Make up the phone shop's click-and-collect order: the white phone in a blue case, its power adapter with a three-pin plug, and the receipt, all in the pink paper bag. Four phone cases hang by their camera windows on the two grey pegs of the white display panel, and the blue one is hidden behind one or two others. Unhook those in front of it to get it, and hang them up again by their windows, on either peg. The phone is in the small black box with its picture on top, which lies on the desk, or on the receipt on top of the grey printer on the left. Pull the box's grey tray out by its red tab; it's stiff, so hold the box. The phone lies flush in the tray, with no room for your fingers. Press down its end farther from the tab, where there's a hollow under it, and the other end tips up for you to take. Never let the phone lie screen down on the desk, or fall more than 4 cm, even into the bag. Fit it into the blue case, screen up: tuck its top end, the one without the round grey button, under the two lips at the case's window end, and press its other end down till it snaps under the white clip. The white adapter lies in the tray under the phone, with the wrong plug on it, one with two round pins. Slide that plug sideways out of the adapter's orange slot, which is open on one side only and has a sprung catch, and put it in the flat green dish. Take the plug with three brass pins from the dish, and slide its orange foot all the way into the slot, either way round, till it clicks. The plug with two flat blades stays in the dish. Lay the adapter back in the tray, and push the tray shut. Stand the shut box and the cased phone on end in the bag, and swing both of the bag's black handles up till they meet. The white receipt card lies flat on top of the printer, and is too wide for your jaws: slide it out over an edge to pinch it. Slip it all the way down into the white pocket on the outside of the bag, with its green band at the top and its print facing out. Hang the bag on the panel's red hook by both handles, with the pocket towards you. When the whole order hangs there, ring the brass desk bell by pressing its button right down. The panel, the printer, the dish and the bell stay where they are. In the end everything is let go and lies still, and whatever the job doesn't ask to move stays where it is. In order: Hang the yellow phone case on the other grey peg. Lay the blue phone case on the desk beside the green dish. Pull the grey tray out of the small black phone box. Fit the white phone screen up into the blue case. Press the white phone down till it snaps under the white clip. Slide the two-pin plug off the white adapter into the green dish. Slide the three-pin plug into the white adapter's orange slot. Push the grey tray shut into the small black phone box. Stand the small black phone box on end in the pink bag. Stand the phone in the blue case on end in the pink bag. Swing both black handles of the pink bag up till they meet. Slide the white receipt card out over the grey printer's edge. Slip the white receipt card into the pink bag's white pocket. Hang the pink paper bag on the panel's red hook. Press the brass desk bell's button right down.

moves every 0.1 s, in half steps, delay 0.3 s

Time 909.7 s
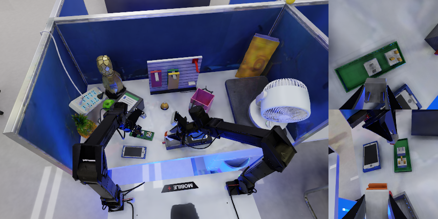C557 R505706348415553501517525595026 L462722362529593523581489442025

L491536513504492506490
L497536508
L499536508
L499520510
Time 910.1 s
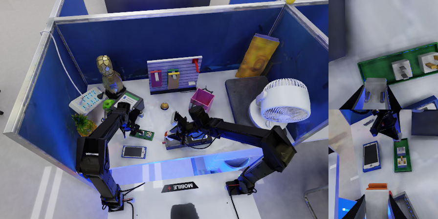C557 R505706348415553501517526595026 L458730365516596524587498451025

L497506510
L497498510
L497498508
L497498508
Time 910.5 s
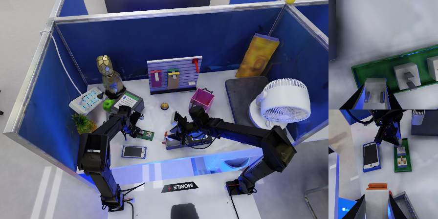C557 R505706348415553501517526595026 L458734365516596525587498451025

L497498508
L498498506
hold
hold
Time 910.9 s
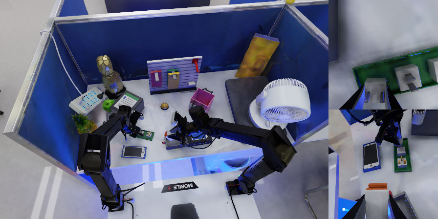C557 R505706348415553501517526595026 L457734366515595526587499451025

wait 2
L500500500500500500514
L500500500500500500512
L500500500500500500510
hold
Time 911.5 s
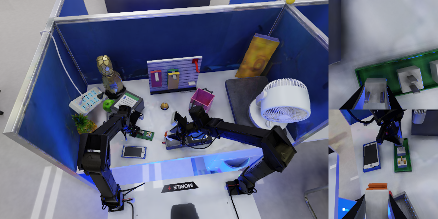C557 R505706348415553501517526595026 L457734366515595527588500452026

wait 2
L500480500
L500458500
L506446496500514500500
L513448491498526500500
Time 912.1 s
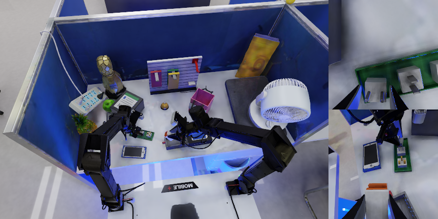C557 R505706348415553501517526595026 L457733366515595526588500452036

L527472486496548500500
L537492483496564500500
L541504483498572500500
L541508483498574500500
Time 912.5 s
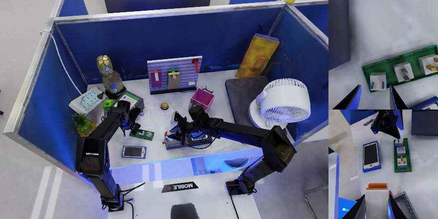C557 R505706348415553501517526595026 L459724367517595525581501441036

L541504485498574498509
L541504483498574498509
L541504483498576498505
L543504481498576498500
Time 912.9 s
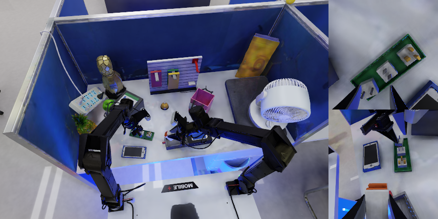C557 R505706348415553501517526595026 L465725365525596515548501412039

L541504481498574498500
L541504479498574498500
L535518481496556496500
L531532482496538496500
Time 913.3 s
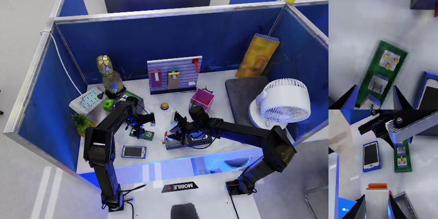C557 R505706348415553501517526595026 L472726364528596502505501400044

L517524487496518496500
L510508493498508496500
L506500494
L506500494
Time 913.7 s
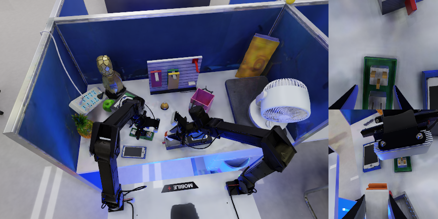C557 R505706348415553501517526595026 L477730363528596494479500402044

L504500494
L504500494
L504500494
L502500494
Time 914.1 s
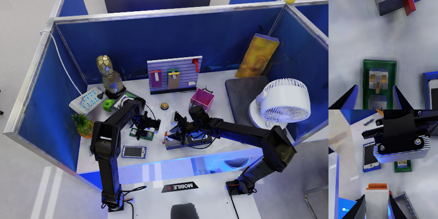C557 R505706348415553501517526595026 L478730363528596494478500402044

L500500496
hold
hold
hold
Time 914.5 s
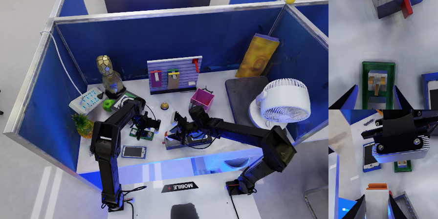C557 R505706348415553501517526595026 L478730362529595493478499402044

hold
L504508500
L506518500500502500500
L506522502
L508522501502504500500
L506512504
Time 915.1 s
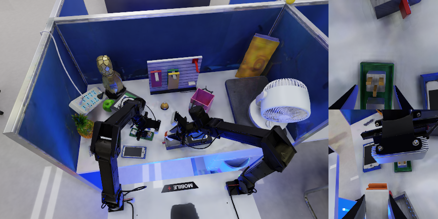C557 R505706348415553501517526595026 L478732361529595492478498403044

L504506504
L502500504
hold
L502500502502500500460
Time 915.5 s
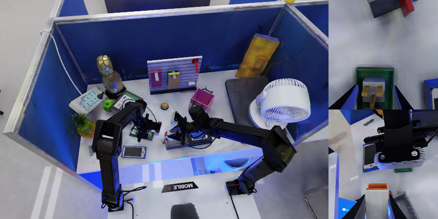C557 R505706348415553501517526595026 L479734361529595491476499403044

L502500502502500500460
L502500502502500500470
L500498502502500500476
L500498502502500500476
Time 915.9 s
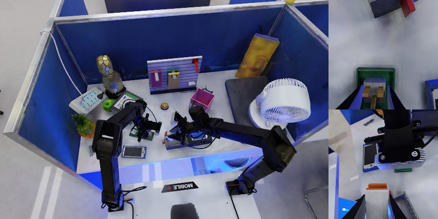C557 R505706348415553501517526595026 L479735361529595492476499403026

L500498502500500500476
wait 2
L500480500
L500460500
L509442485493496488490
L520434470486494475490
L535432453475492458490
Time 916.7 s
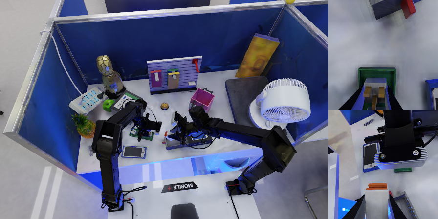C557 R505706348415553501517526595026 L479732362529595492476499403026

L540432445470490448490
L546430440468488442490
L548428440467488440490
L548428442467488438490
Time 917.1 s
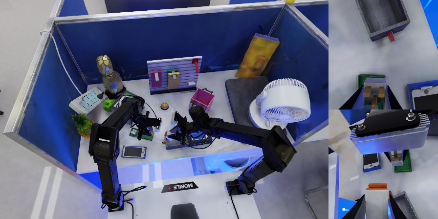C557 R505706348415553501517526595026 L485720356549585484479493402026

L548426442467488438490
L544430449470490444490
L541432455472490448490
L531456484481492463490
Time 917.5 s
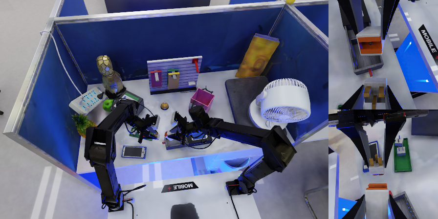C557 R505706348415553501517526595026 L493709345578558475482481403026

L525478506490494477490
L515492511495498490490
L507496508496498494490
L502494504
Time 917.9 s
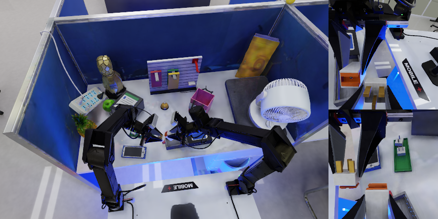C557 R505706348415553501517526595026 L499701341590535474482475405026

L502496500
L502496500
L500496500
hold
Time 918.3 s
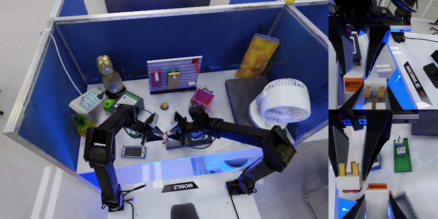C557 R505706348415553501517526595026 L500701342590534474482475405026

hold
hold
hold
hold
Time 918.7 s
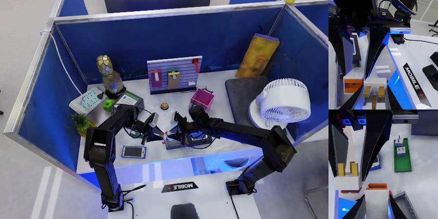C557 R505706348415553501517526595026 L500700342591533474482474405026

L500500500
L502502500
R500498496498498502490
R497496492496496504490
R497494490496494504490
R495492490496494504490
R497492490496494504490
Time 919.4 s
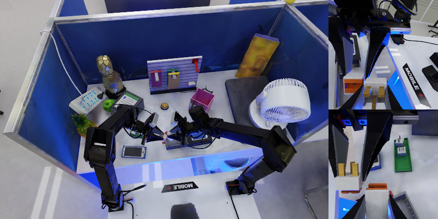C557 R505706347415553499516527595026 L500700342591532474482473405026

R497492490496494504490
R498492494
R498494498
R498494500
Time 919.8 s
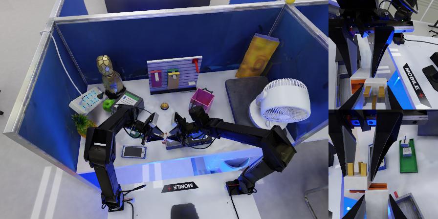C557 R505705345414551495512529595026 L500700342591532474482474405026

R498494500
R498496500
R498496500
R498494500
R498496500
R498496500
R498496500
R498496500
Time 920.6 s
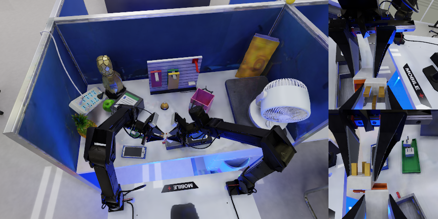C557 R505705345414551494511530595026 L500700342591532474482474405026

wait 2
R500498504502502500490 L501504512502502500490
R501500508502504500490 L502506522504504500490
R501504512504506498490 L504508528
R501504512504506498490 L504508528
R503504508504506496490 L504510530
R502504506504504496490 L504510532
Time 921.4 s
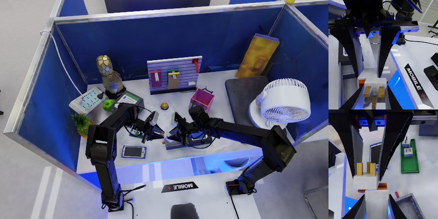C557 R505705346414551497513528595026 L501701345591532473481473406026

R503504508504506496490 L504508530508504499490
R502502502 L504508530510506499490
R500502494 L503506520510504499490
R497500486496496502490 L501504510508502499490
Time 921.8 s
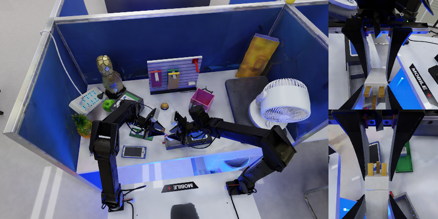C557 R506706349415553502518525595026 L502703350591532472480474406026

R495498482496494502490 L498502506508500499490
R495498482496492502490 L498502506508500499490
R497498482496492502490 L500500500504500502490
R495496484498494504490 L498498494502498502490
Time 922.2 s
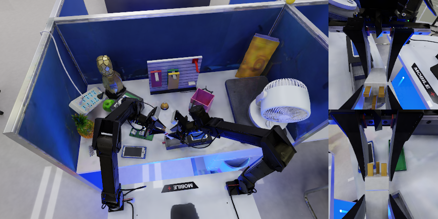C557 R506706350416554504521524595026 L502703352590531471479475406026

R495496486498494504490 L497496488498496504490
R497496492 L497496488498494502490
R500496498 L498496494
hold
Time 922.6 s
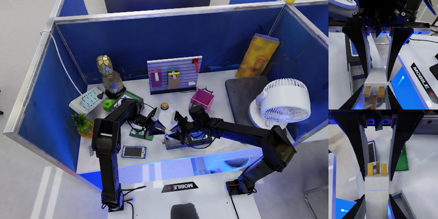C557 R506706348416554502518526595026 L502703350590532472480473406026

R500500506
R500500506
R500500504
R500500504
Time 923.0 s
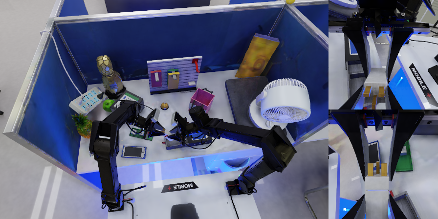C557 R505706347415553500517527595026 L502703349591532473482472406026

R500500504
hold
hold
hold
L500500500500500500514
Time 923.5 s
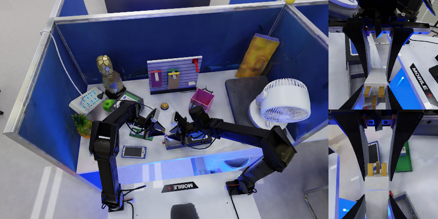C557 R505706348415553501517526595026 L502703349591532473482474405026

L500500500500500500513
L500500500500500500512
R505504508
R505506508
R505506508
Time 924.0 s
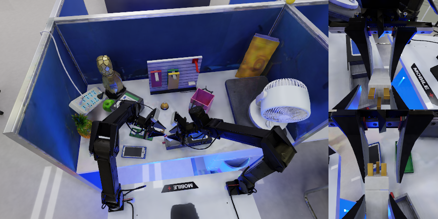C557 R505705347414552500516526595026 L502703350591533474482475405038

R505506508
R504506506 L480492503
R504504506 L461484509496500502500
R502504504 L444496506503496514500
R502504502 L442512498510492527500
L455532489519486545500
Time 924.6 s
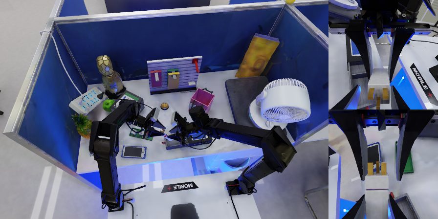C557 R505705347415552500516526595026 L499701351591532474482474405038

L469546488524480554500
L473554488525476560500
L473556494525472560500
L474548496522474555486
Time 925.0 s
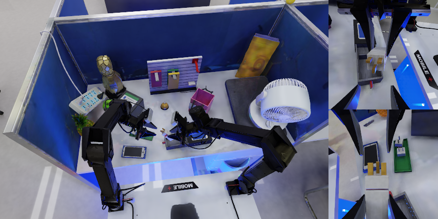C557 R505706348415553501517526595026 L490705348582555485495481402038

L476542500520478549486
R504510502503492488490 L484524503512486529491
R510520503508486477490 L490512507507492512500
R518534503513478463490 L497504508
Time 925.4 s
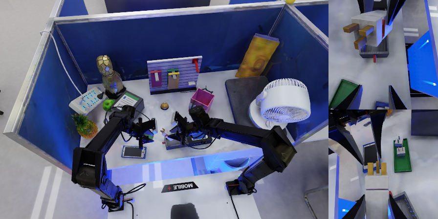C557 R505706348415553501517526595026 L485713345559580504512496401026

R524546502517472453490 L498502506
R528552504520468448490 L498500506
R532554500520466446490 L498502506
R532550498520464446490 L498500504
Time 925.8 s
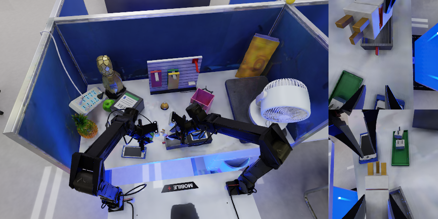C557 R507709350427568497511516598026 L485715345556583507515498401025

R532548500518464447490
R530542500515470455490
R528534498511476461490
R518518497506486477490
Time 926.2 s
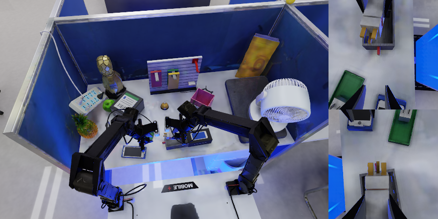C557 R512718351453588495493502600026 L485715345555583508515499401025

R510508495503494490490
R506504496
R504504496
R504504494
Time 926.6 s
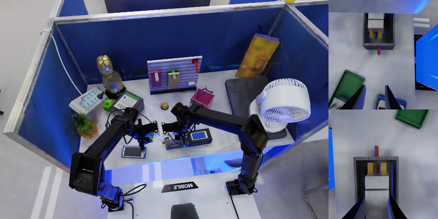C557 R515722352468595496484499599026 L485715346555583508515500401025

R504502494
R502502496
hold
hold
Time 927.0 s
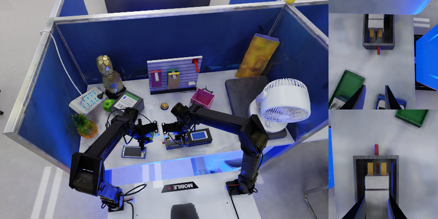C557 R515722352469595496483499599026 L485715346555583508515500401025

R502510498
R502520498
R498528500
R496530502
R496532502
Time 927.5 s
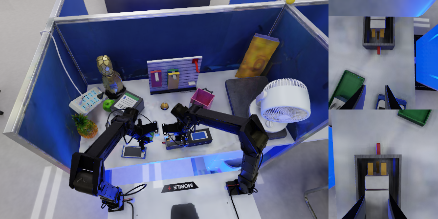C557 R515724351469595495483499599026 L485715346555583508515500401025

R496532502
R498534502
R496532504
R496520504
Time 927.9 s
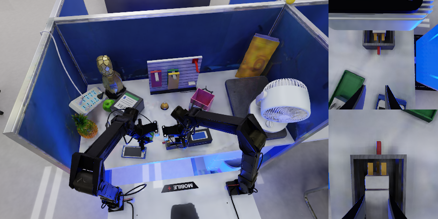C557 R515729351469595495483499599026 L485715346555583508515500401025

R496510502
R498504502
hold
hold
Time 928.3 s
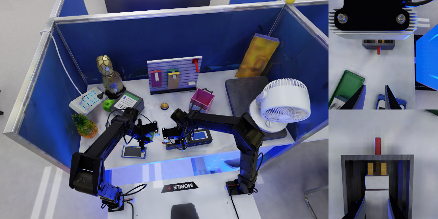C557 R515733351469595495483499599026 L485715346555583508515500401025

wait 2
R500502500500500500514
R500500500500500500508
R500500500500500500506
hold
